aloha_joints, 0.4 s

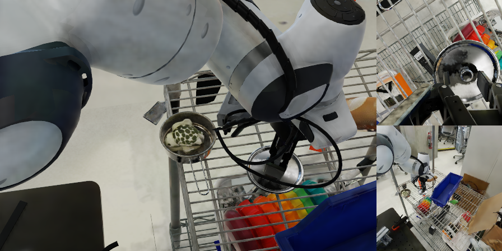R joints 21 56 7 -82 -4 134 55, 613 325 32, -10 3 -99, 45 89 -2, 40. Camera 414 -186 829, 6 60 -80, 99 -10 0
[0.374, 0.980, 0.114, -1.439, -0.066, 2.347, 0.954, 0.45]

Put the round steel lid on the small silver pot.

[0.367, 1.013, 0.126, -1.415, -0.067, 2.364, 0.917, 0.45]
